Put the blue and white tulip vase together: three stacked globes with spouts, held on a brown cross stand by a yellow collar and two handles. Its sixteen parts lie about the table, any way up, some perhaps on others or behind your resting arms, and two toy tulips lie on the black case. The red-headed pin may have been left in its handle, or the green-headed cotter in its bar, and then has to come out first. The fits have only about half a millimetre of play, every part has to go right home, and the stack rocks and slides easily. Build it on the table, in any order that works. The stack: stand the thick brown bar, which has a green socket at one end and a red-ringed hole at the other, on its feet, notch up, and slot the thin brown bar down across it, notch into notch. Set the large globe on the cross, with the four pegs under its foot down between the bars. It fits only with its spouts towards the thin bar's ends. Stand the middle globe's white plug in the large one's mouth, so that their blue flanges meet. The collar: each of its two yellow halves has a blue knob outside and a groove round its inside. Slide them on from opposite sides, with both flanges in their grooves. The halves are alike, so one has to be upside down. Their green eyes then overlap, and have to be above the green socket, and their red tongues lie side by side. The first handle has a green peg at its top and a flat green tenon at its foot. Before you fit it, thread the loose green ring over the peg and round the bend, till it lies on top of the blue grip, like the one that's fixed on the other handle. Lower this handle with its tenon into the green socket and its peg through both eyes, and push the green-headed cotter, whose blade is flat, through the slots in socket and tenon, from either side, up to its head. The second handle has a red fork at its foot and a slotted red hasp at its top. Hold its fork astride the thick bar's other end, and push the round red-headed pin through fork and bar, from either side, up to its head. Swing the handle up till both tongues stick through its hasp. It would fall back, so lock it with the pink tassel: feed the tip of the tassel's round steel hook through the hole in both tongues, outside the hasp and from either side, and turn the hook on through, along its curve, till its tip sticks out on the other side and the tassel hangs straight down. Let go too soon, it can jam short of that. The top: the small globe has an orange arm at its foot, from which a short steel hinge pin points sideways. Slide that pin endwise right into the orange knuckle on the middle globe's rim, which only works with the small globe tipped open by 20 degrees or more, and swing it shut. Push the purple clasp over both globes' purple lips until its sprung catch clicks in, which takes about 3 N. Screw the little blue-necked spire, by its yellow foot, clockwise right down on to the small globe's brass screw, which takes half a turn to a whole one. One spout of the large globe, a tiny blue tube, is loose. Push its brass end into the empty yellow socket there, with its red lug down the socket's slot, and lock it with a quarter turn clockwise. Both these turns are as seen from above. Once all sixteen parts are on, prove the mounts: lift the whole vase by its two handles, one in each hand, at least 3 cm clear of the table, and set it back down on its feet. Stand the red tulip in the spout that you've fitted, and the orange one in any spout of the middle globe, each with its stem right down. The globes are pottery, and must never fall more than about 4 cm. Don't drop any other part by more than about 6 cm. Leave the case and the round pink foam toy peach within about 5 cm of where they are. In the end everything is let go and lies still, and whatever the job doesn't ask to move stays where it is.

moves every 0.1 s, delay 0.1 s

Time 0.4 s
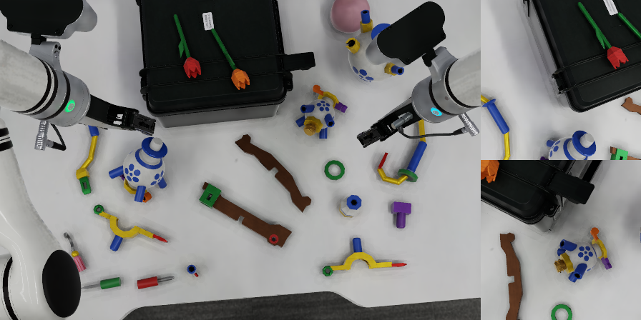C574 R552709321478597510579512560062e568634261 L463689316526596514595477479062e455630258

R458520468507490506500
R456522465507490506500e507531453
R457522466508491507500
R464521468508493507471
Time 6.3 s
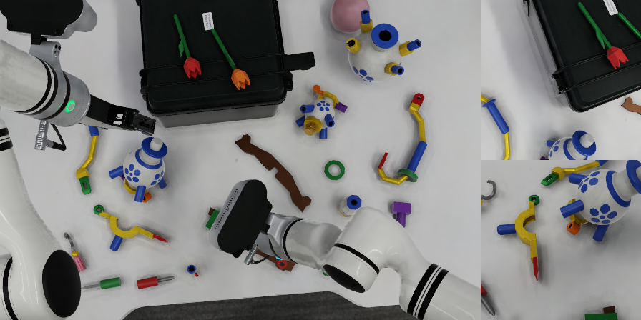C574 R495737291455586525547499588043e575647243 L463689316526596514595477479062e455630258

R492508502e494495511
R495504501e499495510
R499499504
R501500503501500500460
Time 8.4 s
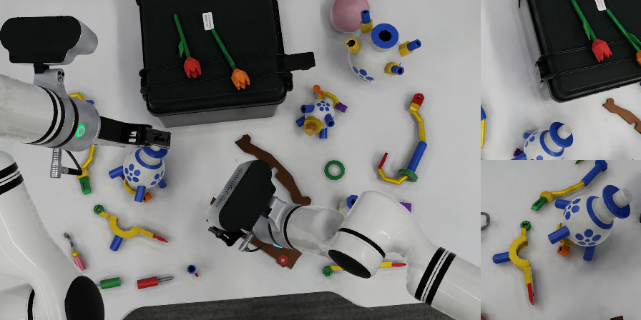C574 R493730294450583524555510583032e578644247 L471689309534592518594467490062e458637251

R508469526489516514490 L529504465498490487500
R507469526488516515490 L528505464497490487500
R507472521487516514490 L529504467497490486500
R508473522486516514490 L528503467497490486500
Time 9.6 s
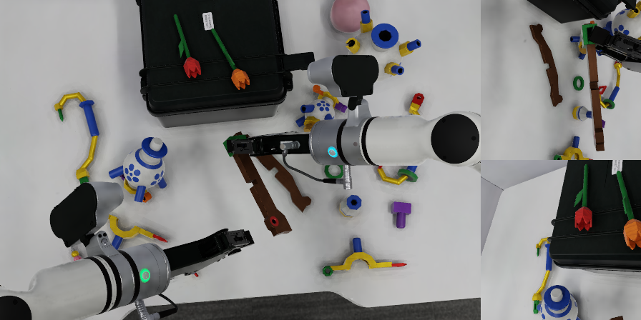C574 R501706314429568518569565530032e587637254 L502692277567569529562427529022e446654204

R496495501 L505500495499498497500e491498491
R497495501
R497495501
R496495501
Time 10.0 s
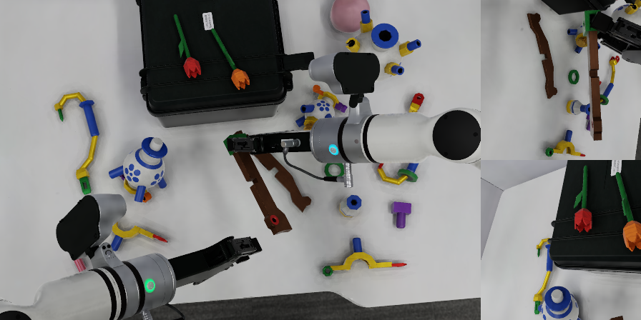C574 R501706315428567518569566530032e586636255 L504692275569566530559425531022e445653201

R496495501
R496495501
R496495501
R496495501
R496495501
R497496501
R498498500
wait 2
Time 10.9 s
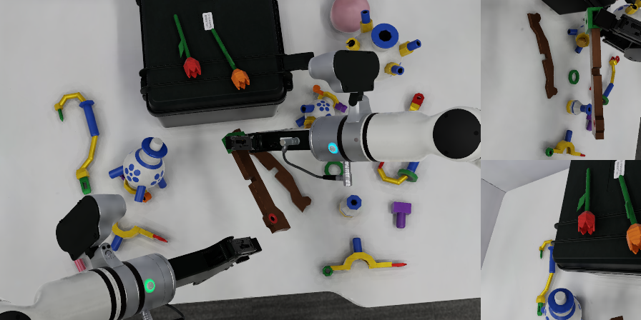C574 R500705315428567518569566530032e586636255 L504692275569566530559425531022e445653201

hold
L503504506
L506508511
L509512517e490500512
L510514519502500500500e487499514
L510515516
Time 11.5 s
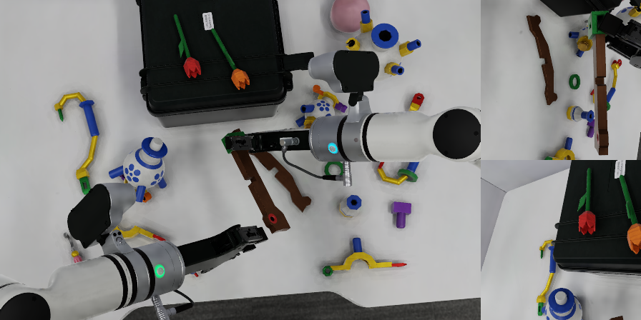C574 R500705315428567518569566530032e586636255 L507696280569566530558425532022e444654204

L512514514
L513512511
L513509507e490498511
L511507504e483497510
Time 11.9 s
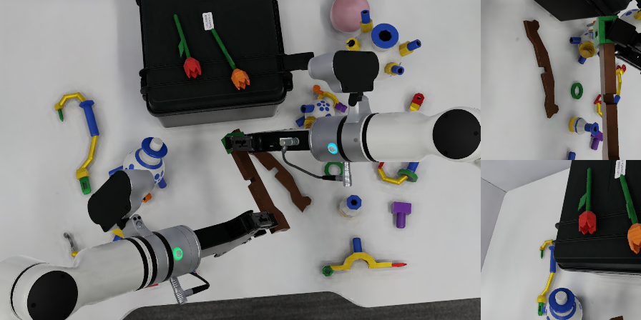C574 R500705315428567518569566530032e586636255 L511702285569566531558425531022e443654208

L506507504
L503503503
L502500501
L502499501500500500478
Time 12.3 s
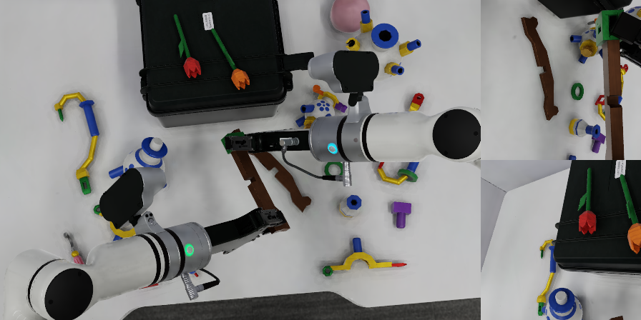C574 R500705315428567518569566530032e586636255 L513704286568566530559425531022e439653211

L501499501500500500478
L501499500500500500489e496499501
L501499500501500500491
L501499501501500500491
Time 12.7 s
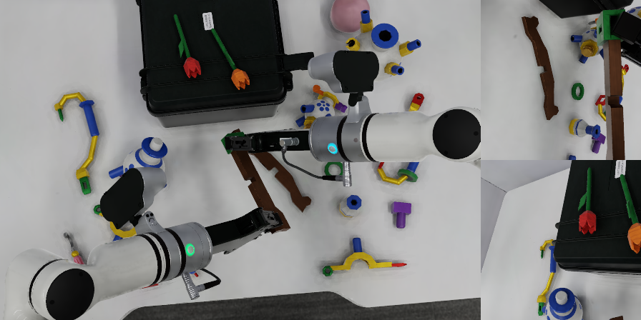C574 R500705315428567518569566530032e586636255 L513704286568566531559425531010e439653211

L501499501501500500491
hold
hold
hold
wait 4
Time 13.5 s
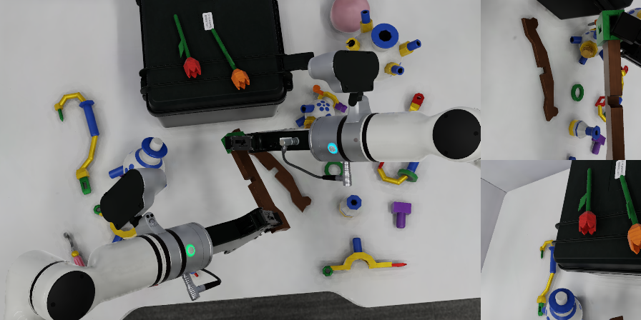C574 R500705315428567518569566530032e586636255 L513704286568566531559425531010e439653211

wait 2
R500500500500500500514
R499500500500500500512
R499500500500500500510 Le490497505
Le490497505
R505498499 L498499501
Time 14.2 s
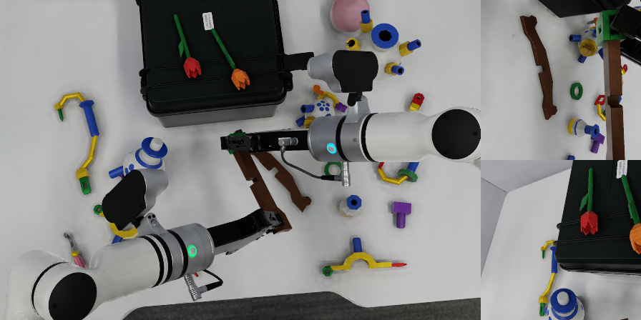C574 R500705315427566518568567530042e587636255 L514704286568566531559425531010e437653211

R508494498
R513492497 Le486496508
R516491497 Le482494510
R517490497 L497502501
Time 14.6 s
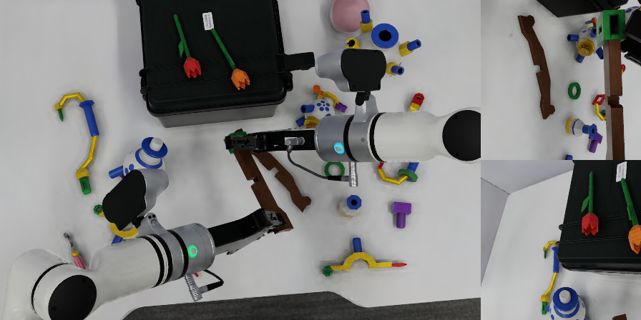C574 R502701314427566518568567530043e590636254 L514703286569566531558425531010e434652212

R518489497 L498501502
R524496498
R529502499 Le488495509
R540508497 Le486494510
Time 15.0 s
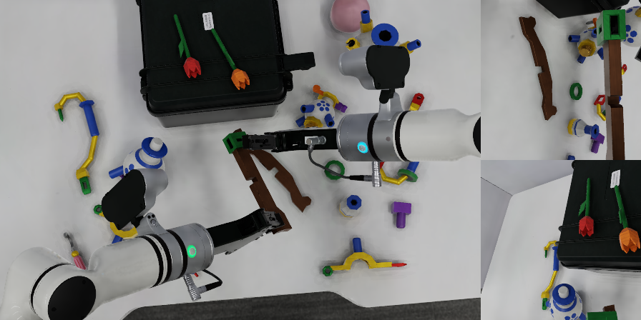C574 R508698313427566518568567531043e596634252 L514704286568566531558425531010e431651214

R548509497 L497500502
R559512496 L498500502
R564512495
R562512495
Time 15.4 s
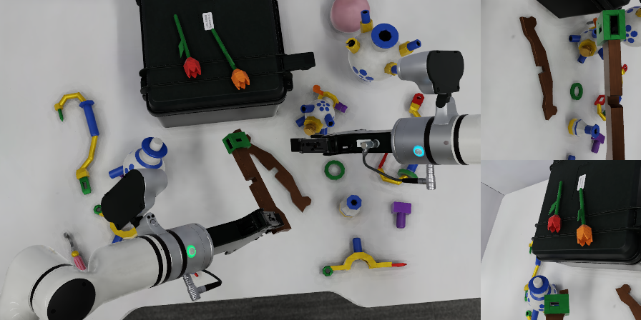C574 R527700312427566518567566532043e602633248 L514704286568566531559425531010e428649216

R556510495 Le492496507
R545507496 Le491495508
R540507497e501497502 L498500501
R530505498e499498504
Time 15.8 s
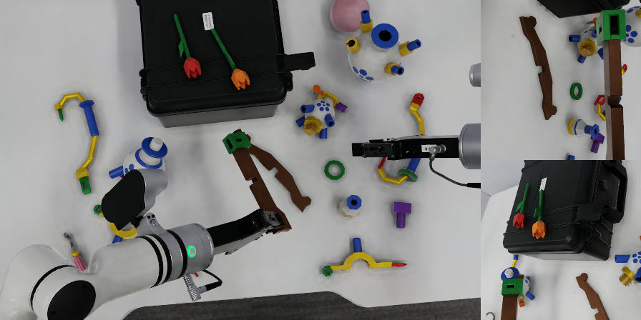C574 R547703312427566519568566531043e606631246 L514704286568566531559425531010e426648217

R521506495
R511503497 L498504499498501505491
R506501500 L497509496497501509491
L496514493497503515491
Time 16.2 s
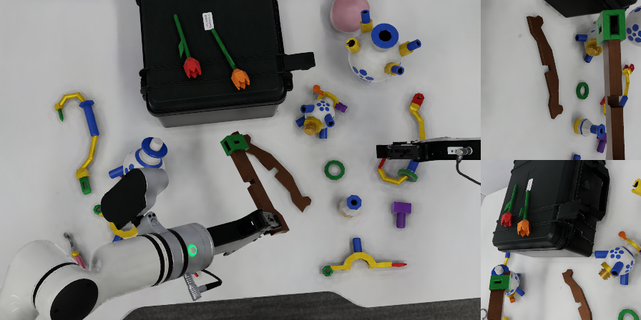C574 R554704311427566518568566530043e606631247 L513705285565570529562428532010e427648220

L494519490496504519491
L493522489495505523491e520495538
L492524487494505526491e527491544
L491525488494507526491
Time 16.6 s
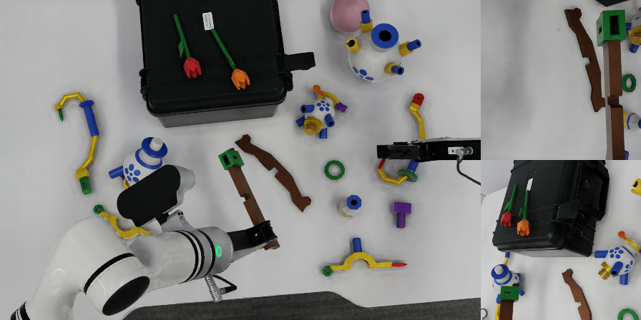C574 R554704311427566518568566530043e606630247 L510714280544588519580452535010e434647231

L492526488493507525491
L493525489493505523491
L494523489494505520491e543482528
L495522492495504516491e534482522
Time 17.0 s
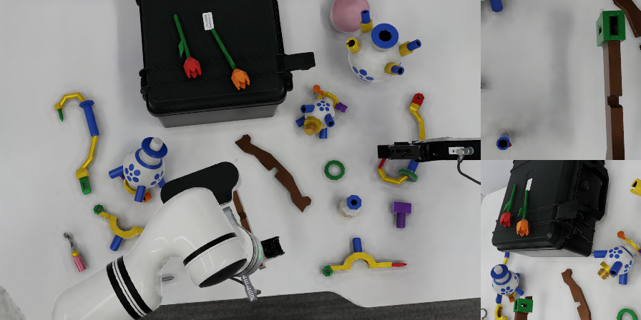C574 R554705311428566518568566530043e606630247 L508725275514599506594485532010e450643244

L494522495496503513491
L498519498498501507491
L500518499
L498510502
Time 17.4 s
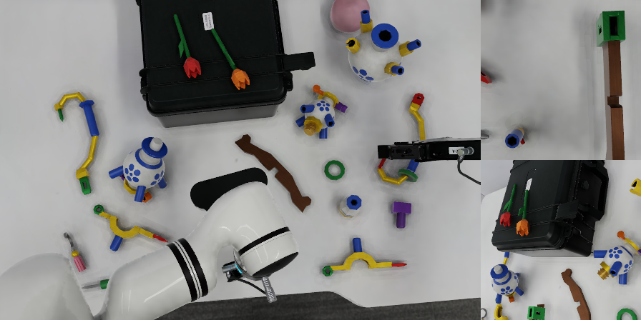C574 R554705311428566518569566530043e606630247 L507733273500600500596500529010e460638250

L497503501
L497500502
L497500502
L497500502
L497500501
L497500501
L497500501
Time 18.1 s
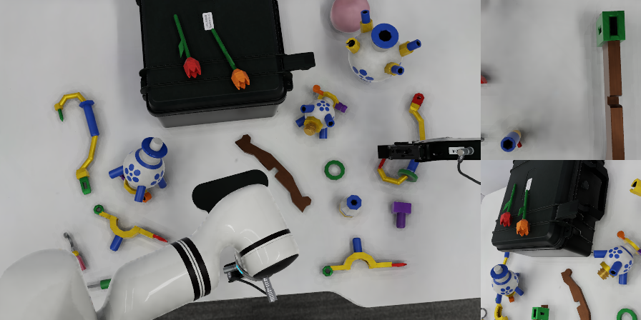C574 R554705311428566518569566530043e606630247 L507735273500600500596500529010e461637251

L496501502
L496501502
L497500501
L498500501
L498500501
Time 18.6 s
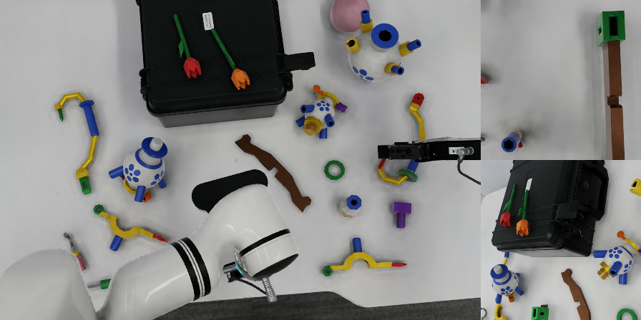C574 R554705311428566518569566530043e606630247 L507735273500600500596500529010e461637251

L497501501
L497500501
L497500501
L497500501
L497501501
L497501501
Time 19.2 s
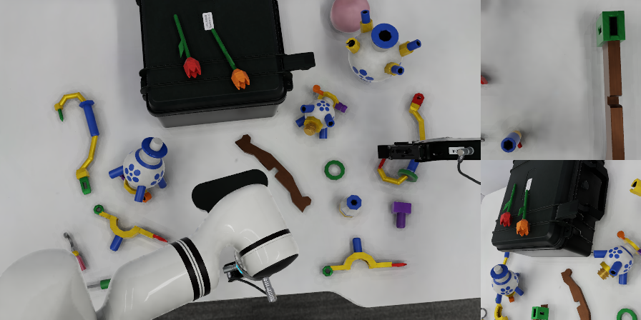C574 R554705311428566518569566530043e606630247 L507735273500600500596500529010e461637251

L498500501
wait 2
L499503500
L498506500
L499507500501501500491
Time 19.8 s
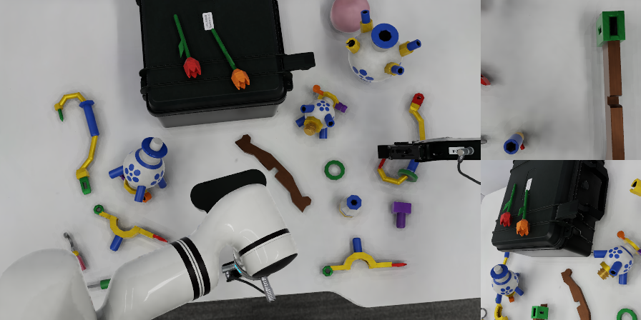C574 R554705311428566518569566530043e606630247 L506736273499600500596501529010e461637251

L501506500
L501506499
L500506500
L500503500
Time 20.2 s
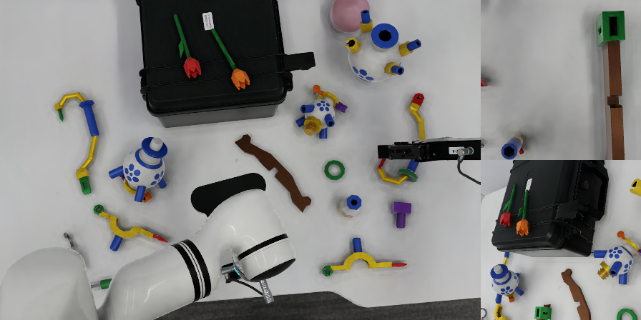C574 R554705311428566518569566530043e606630247 L506738273499600501596500529010e461637251

hold
hold
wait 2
R494503499502499496500 L500501501500499500514
R489507498503497493500 L500501501500500500512
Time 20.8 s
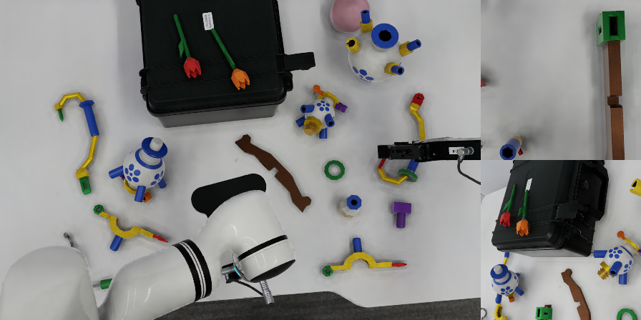C574 R554705311428567519569565530043e606631247 L506739273499600501596500529011e462636252

R483512495505494489500 L500500500500500500510
R479517495506493485500
R472518494508491482500 L500494499e496491510
R470520494508490480500 L499488499e494488514
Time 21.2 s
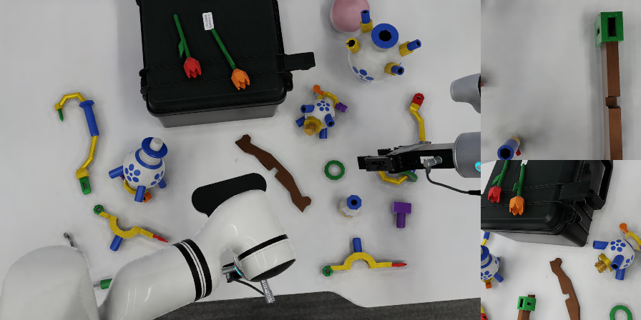C574 R548711309441578518577549540043e606632244 L506738273500600501596500529021e461636252

R468519495508488480500 L499481502
R466517497508487480500 L498478501
R467515498506487482490 L490482500
R468513497504488484490 L482486500
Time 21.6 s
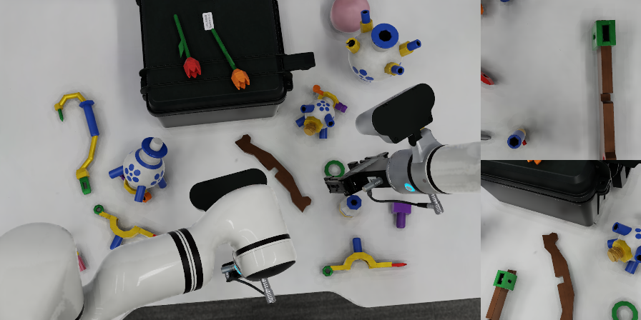C574 R538720306463591519581521555041e601633248 L506731273500600501596500529021e457632257

R473512496503490487493e465508517 L469486499
R476511495502491488500e466507513 L463483499e461489509
R481510494500494491500 L454479499e453486507
R483506496500494494500 L449475499
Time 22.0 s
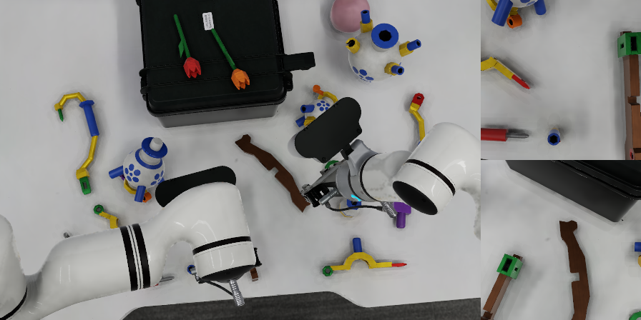C574 R530725304479596520576503565033e588635255 L495724271500600501596499528021e444628259

R491503498500497497500 L447474498
R495501498 L449475499
R498501498 L453477499
R499501498 L458480499e461489485
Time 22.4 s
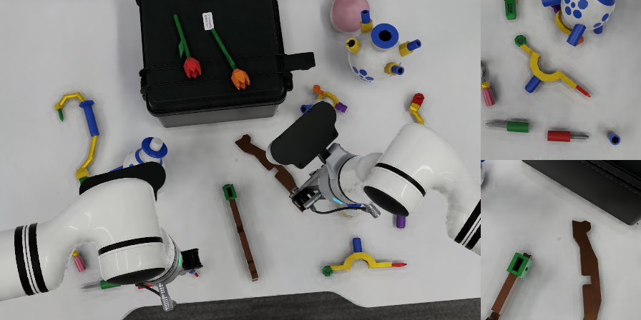C574 R527726304482597519574500568033e584635257 L475713270500600501596500528021e425622257

R499501498 L466483498e469492485
R499501498 L470486498
R499501498 L478489499
R499501498 L482492499
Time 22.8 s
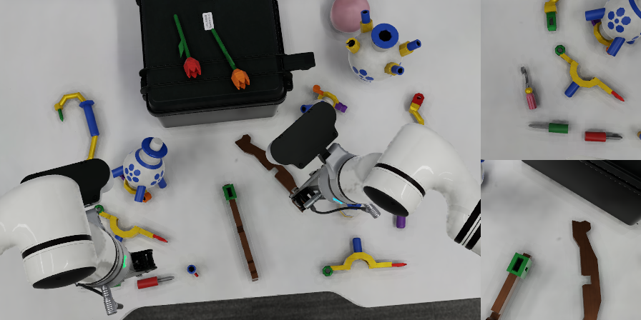C574 R527726304482597519574500568033e584635257 L462707269500600501596500528021e413617252

R499501498 L491496499
L497499500
hold
hold
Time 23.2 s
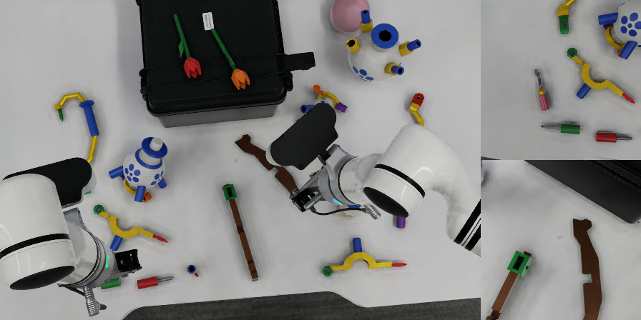C574 R527727303483597519574500568033e583636257 L459705269499600501596500529021e410615250

hold
R495505504
R491510509
R487514513
R485516515
R486517512
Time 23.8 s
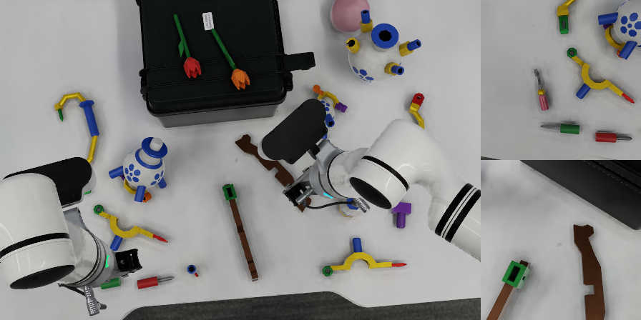C574 R524731307483597519573500568033e577636258 L459705269499600501596500529021e410616250

R487518510
R490517507
R492515505
R494512503
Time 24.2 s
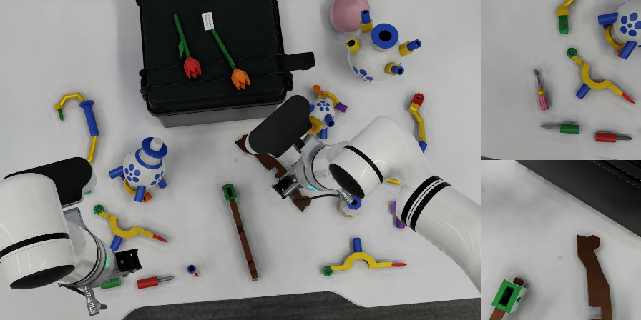C574 R521739311483597519573500568033e568636259 L459705269499600501596500529021e410616250

R496509502
R497504501
R498501501
R498500501500500500467
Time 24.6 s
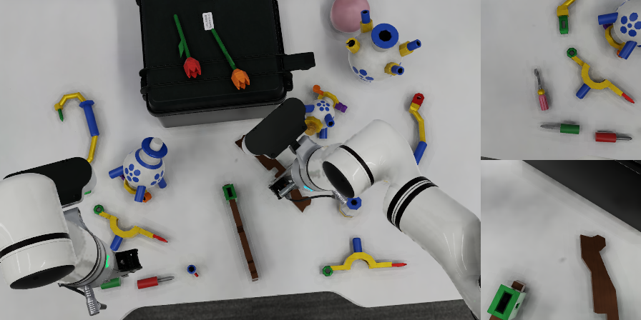C574 R520742311483597519573500568033e563636259 L459705269499600501596500529021e410616250

R499500501500500500467
R499499501500500501480
R499499501500500501479
R499499501500501500479
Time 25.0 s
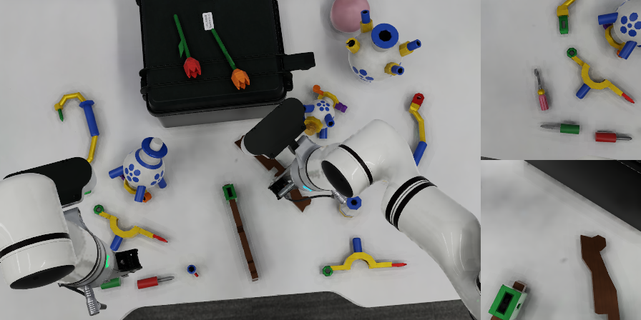C574 R519742311483597519573500568022e563636259 L459705269499600501596500529021e410616250

hold
hold
hold
hold
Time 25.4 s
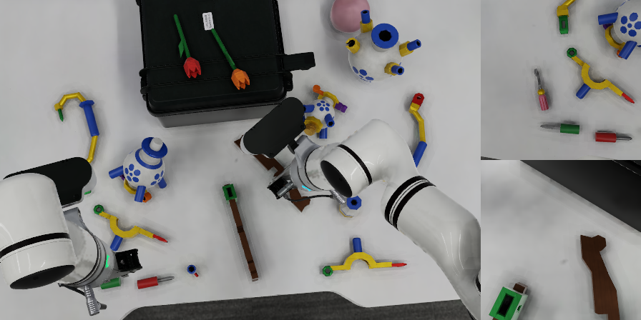C574 R519742311483597519574500568022e563635259 L459705269499600501596500529021e410616250

R501490501 L503499501500495498500
R501481501500499500490 L505498502500490495500
R508477505502492501490 L509497504499485493500
R515479506502486501490 L510496505498481492500
R522484507502482501490 L513495507496477490500
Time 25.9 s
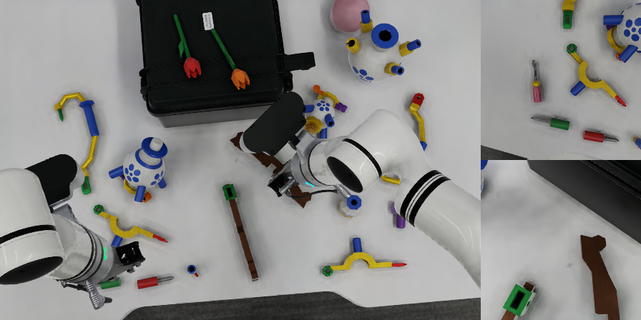C574 R519735311480596518567500574022e570634260 L462704270507600501589494545021e408617248

R523487509503478501490 L514494507495474489500
R519487505505477502490 L515494508494474489500
R515486500506477503490 L515494507493474488500e497514486
R508485494508477504490 L516494507491474488500e499516486
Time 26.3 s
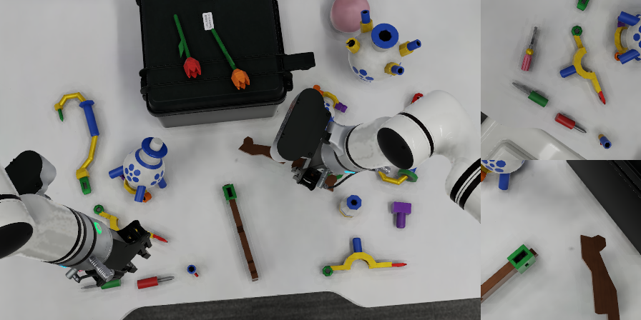C574 R526729313472595515537496593022e580632261 L468701274523597499565485574021e406619243

R506484491509478504490 L515495505490474489500
R501483487512479505490 L516494506489475490500
R499482486515481505490 L516494507488475489500
R497483484517484505490 L517494508487476489500
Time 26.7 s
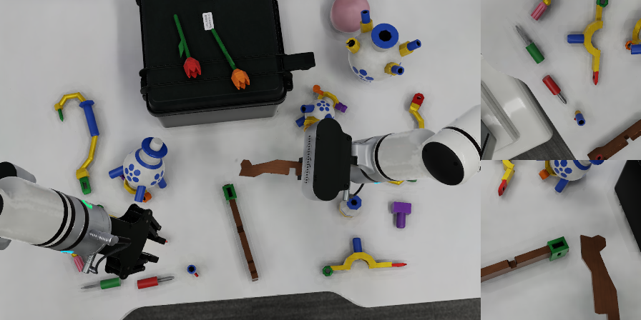C574 R525723308460590518505483598022e593633255 L474699277539592497531490595021e407624239

R496482484518485505490 L516494507486476489500
R493482481519486504490 L517493507486477490500
R490482479520488504490 L516494507485477490500
R486482477519489504490 L516493508484478490500e510513497
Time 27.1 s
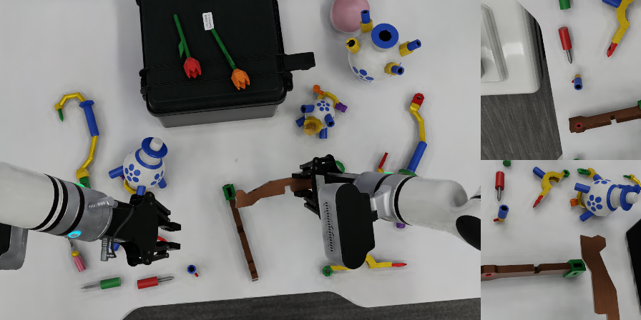C574 R522715301449580530485457589022e604635242 L480696280554584496496507600021e409628238

R486482477518490503490 L515494508482479490500e512513498
R486483479517492502490 L517494506481480490500
R485485479515493502490 L517493506481481490500
R486486482512495503490 L515493506483483491500
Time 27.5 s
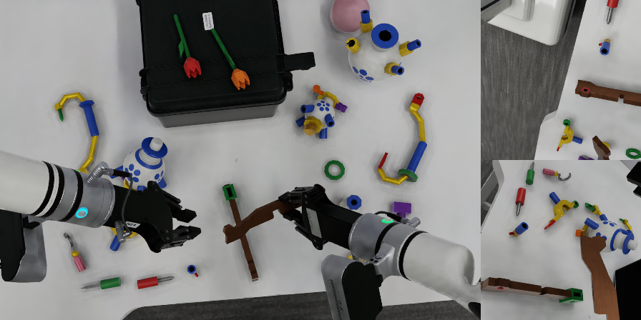C574 R517709292441569541475436572022e608639227 L487694283568573495469535588021e413632238

R488487486511496502490 L513494506483485492500
R491490490509497501490 L511495505486488494500
R491492491506498502490 L510495504488491495500
R495494496503499501490 L508497503491493496500
